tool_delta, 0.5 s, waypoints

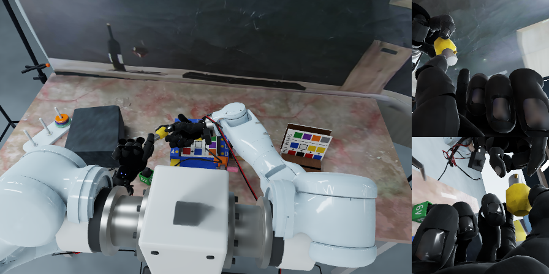R -116 683 576, -68 -51 -53, 67 -72 -16, 26, tips -30 -122 202, -6 -159 189, -7 -127 124, 12 -123 117, 18 -112 91. L -145 669 532, 58 19 79, -2 -97 25, 28, tips -9 128 210, 7 154 199, 4 121 123, 13 120 110, 28 119 94. Camera 915, 2 77 64, 100 -3 0

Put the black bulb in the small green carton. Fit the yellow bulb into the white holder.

R506546446514534486474m500500500 L501499484500500500503t500500500i500500500r500500500
